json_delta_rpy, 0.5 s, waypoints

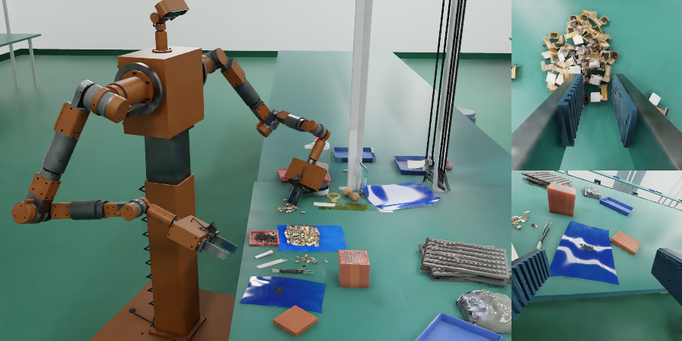R 385 -379 116, 93 1 -36, 12 -95 28, 88. L 392 252 20, -29 -49 -82, -85 52 -1, 23. Camera 943 -1679 875, -32 88 -34, 94 34 0

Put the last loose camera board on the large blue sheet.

{"left": {"position": {"x": 0.2, "y": -0.3, "z": -1.8}, "rotation": {"roll": 0.2, "pitch": 0.5, "yaw": 0.4}, "grip": 0.20}}
